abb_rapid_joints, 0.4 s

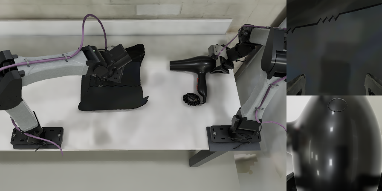R joints -9 113 66 -48 -39 -102, 328 -345 50, 3 63 -77, 100 0 4, 77. L joints -61 99 73 -48 -23 -42, 239 109 136, 46 -3 -89, -25 -96 -9, 62. Camera -228 -2 942, 41 -2 -91, -2 -100 2
T_ROB_R: MoveAbsJ [-9.1,112.7,65.8,-48.1,-39.1,-101.6], vmax, fine, tool0;
T_ROB_R: g_MoveTo 76.5;
T_ROB_L: MoveAbsJ [-60.5,98.9,73.0,-48.1,-22.6,-41.6], vmax, fine, tool0;
T_ROB_L: g_MoveTo 61.5;

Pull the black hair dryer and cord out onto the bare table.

T_ROB_R: MoveAbsJ [-9.3,113.5,66.2,-50.7,-36.8,-102.4], vmax, fine, tool0;
T_ROB_R: g_MoveTo 66.5;
T_ROB_L: MoveAbsJ [-53.9,95.3,68.9,-43.2,-11.7,-24.5], vmax, fine, tool0;
T_ROB_L: g_MoveTo 80.7;
